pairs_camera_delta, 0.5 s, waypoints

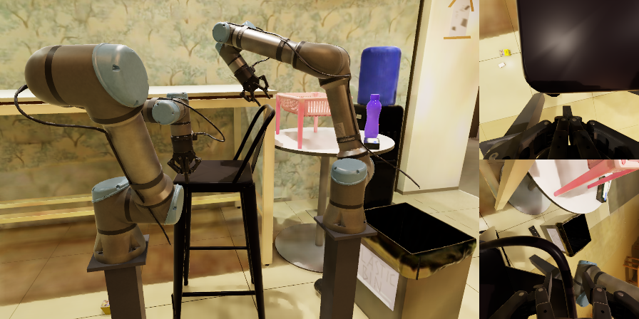R 110 -265 1374, 61 78 11, 77 -56 -30, 50. L -197 77 1148, 8 96 28, 100 -8 -2, 0. Camera 1160, -1 -96 -28

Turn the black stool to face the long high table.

R: position x=+32 y=+41 z=-4 rotation rx=+0.1 ry=+0.0 rz=+0.1 grip=-14 | L: position x=+0 y=+35 z=+19 rotation rx=-0.1 ry=-0.1 rz=-0.1
